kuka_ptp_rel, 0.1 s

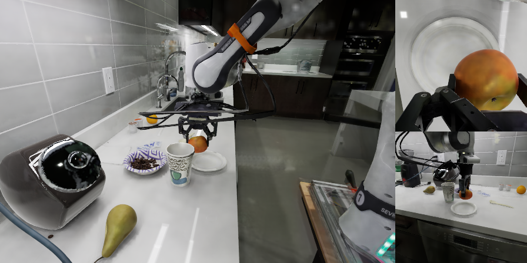R joints -9 13 -7 -126 1 138 69, 525 -150 82, -2 0 -100, 99 11 -2, 73. Camera 368 491 422, 22 -89 -40, -97 -26 4

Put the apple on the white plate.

PTP_REL {A1 -0.05, A2 -0.49, A3 -0.05, A4 -0.75, A5 -0.07, A6 0.29, A7 -0.06}
GRIP(40.3)
